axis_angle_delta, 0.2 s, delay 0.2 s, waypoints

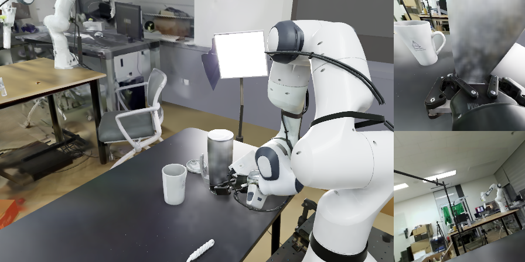R 514 -207 25, 91 5 -41, 5 -100 0, 80. Camera -163 629 757, 62 -66 -43, -73 -69 0

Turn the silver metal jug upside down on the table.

position: 0.4 0.2 0.3; rotation: 0.18 -0.93 0.32 1.3; gripper: 4.0
